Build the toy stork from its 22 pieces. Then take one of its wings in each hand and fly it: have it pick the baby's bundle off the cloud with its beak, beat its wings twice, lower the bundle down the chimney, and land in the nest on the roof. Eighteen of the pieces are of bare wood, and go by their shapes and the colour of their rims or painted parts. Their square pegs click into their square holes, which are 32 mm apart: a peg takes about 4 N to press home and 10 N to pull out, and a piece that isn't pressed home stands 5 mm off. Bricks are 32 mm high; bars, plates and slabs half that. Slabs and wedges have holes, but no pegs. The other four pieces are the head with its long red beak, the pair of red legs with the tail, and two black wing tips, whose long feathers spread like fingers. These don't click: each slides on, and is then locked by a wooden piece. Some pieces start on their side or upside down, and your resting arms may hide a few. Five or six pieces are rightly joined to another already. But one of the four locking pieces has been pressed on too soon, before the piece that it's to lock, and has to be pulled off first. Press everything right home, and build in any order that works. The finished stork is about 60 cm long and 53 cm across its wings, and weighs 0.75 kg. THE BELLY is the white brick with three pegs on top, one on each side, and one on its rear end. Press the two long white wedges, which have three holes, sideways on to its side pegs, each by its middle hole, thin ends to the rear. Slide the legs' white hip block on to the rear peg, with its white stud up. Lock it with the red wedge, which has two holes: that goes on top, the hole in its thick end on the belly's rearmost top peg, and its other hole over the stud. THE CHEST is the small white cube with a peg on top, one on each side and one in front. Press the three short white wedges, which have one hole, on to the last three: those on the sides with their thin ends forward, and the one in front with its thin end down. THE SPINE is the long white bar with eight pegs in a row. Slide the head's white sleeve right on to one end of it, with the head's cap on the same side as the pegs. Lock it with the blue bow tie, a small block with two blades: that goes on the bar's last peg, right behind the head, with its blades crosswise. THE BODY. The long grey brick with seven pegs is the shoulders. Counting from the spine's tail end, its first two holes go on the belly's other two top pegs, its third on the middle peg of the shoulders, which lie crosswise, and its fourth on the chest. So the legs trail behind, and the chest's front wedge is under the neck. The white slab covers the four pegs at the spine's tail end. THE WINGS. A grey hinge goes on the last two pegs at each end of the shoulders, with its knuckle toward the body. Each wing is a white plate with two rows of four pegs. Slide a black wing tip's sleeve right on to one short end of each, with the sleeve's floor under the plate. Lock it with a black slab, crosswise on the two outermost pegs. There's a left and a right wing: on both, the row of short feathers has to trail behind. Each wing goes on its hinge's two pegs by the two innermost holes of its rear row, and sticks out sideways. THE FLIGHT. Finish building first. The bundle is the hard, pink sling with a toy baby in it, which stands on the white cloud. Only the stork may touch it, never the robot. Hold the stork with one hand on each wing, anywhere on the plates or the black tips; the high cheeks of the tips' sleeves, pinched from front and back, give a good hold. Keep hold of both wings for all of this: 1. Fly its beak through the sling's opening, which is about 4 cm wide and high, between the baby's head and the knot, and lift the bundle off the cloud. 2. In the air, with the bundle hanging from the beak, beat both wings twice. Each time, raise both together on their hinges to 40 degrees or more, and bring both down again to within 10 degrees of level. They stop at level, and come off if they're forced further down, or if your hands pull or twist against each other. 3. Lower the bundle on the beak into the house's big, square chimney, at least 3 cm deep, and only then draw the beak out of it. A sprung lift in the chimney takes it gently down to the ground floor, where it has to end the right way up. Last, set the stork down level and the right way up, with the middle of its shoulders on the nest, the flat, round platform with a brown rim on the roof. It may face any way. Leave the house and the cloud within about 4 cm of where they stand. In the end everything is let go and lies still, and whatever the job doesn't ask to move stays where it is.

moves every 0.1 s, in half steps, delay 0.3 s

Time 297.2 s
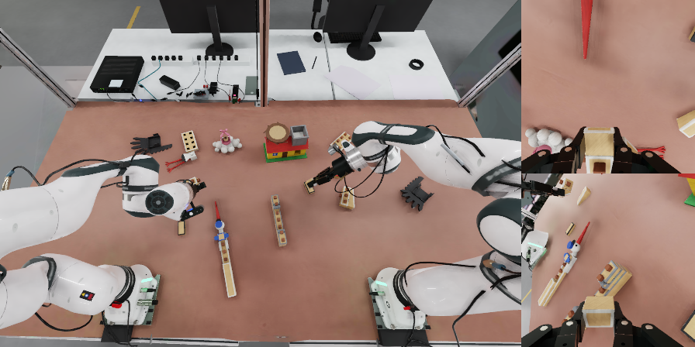C564 R549717348423560476532568566032e623593281 L428724345498588547408517464031e374588254

R342496534466514534490 L716518488500506496490
R368504526474510526490 L716522488500506496490
R404506520484508518490 L706526492500504496490
R430502516490508512490 L692528496498504496490
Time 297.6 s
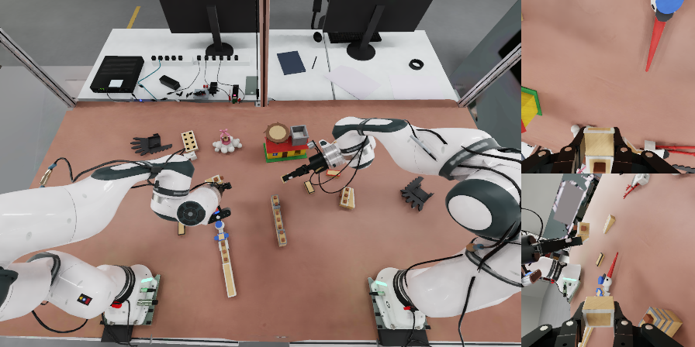C564 R519712352411536472521587544032e617601295 L459715344502583556408523469031e381589260

R454498518494508510490 L648530500
R470494518496510508490 L610530502494502500490
R478494520496510508490 L568532498494502502490
R480496518496510506490 L540530492494502502490e526524542
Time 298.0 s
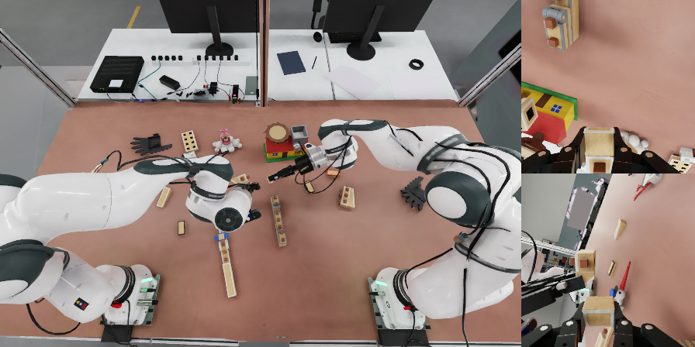C564 R507713352409529469516591538032e613608302 L485713344505580559407526472031e391593272

R482496518496510506490 L524530486494502502490e516518530
R482496518496510506490 L518528482494502502490
R484500516498508506490 L514528484492502502490
R490504512 L514528484492502502490
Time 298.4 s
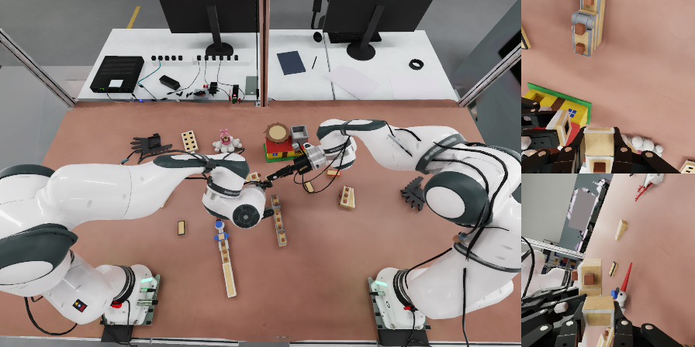C564 R506713352409528470515592537032e612608303 L494713347505580559408526472031e396597279

R494506508 L514528484494502502490
R500504506 L510522488
R502502504 L508514494
L504504500
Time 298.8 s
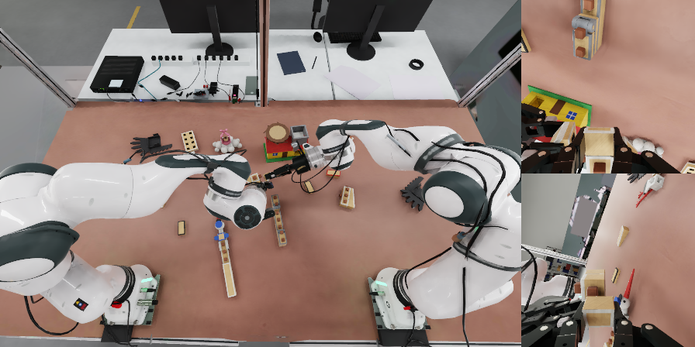C564 R504712354407525472515593535032e612609303 L495715345505581559407526473031e396597280

L500496502
R500498496 L498492502
R500498496 L496494500
R500498496 L494494498
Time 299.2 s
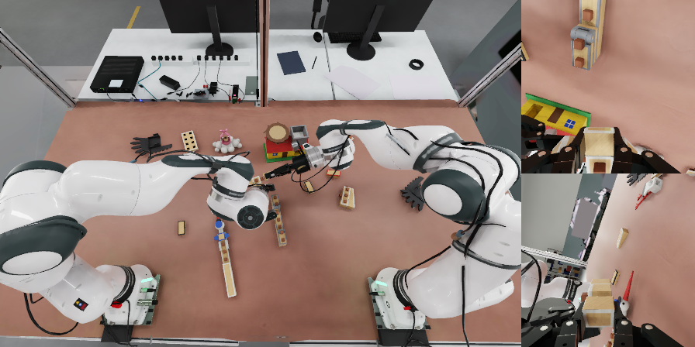C564 R504713355407525473514593535032e612609304 L497718344505582557407525472031e398599282

L494494498
L494494498
L494494498
L494494498
L494496498
L494498498
L494500498
